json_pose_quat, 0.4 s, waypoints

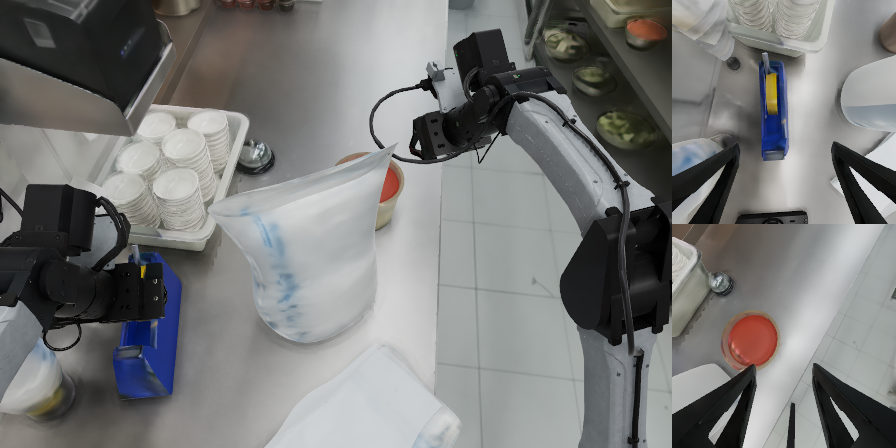R 533 -175 193, 51 27 -82, 32 -94 -12, 60. L 282 282 191, 43 -5 -90, 0 -100 5, 97. Camera -83 33 805, 60 -5 -80, -8 -100 0
{"right": {"position": [0.533, -0.175, 0.193], "rotation": [0.104, -0.943, -0.136, -0.284], "gripper": 0.060}, "left": {"position": [0.282, 0.282, 0.191], "rotation": [0.026, 0.976, 0.007, 0.218], "gripper": 0.097}}

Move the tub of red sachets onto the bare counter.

{"done": true}
